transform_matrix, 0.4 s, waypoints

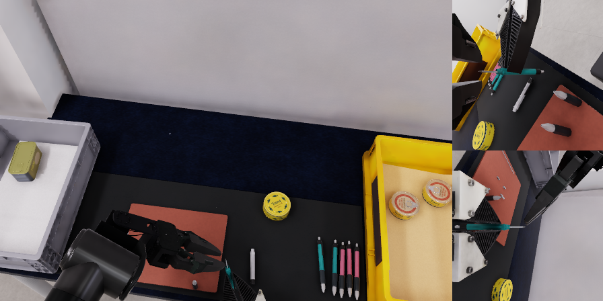R 422 14 88, 85 47 -24, 49 -87 0, 10. L 447 48 145, 10 -81 -58, 85 37 -38, 25. Camera 167 -16 1001, 54 9 -83, 16 -99 0
right matrix: 0.211 0.488 0.847 0.422 0.120 -0.873 0.473 0.014 0.970 0.002 -0.242 0.088; gripper: 0.010
left matrix: -0.521 0.848 0.101 0.447 0.454 0.375 -0.809 0.048 -0.723 -0.376 -0.580 0.145; gripper: 0.025

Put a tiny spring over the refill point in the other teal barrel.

right matrix: 0.210 0.488 0.847 0.422 0.121 -0.873 0.473 0.014 0.970 0.003 -0.243 0.088; gripper: 0.000
left matrix: 0.021 0.999 0.026 0.450 0.805 -0.002 -0.593 0.097 -0.593 0.033 -0.805 0.152; gripper: 0.026
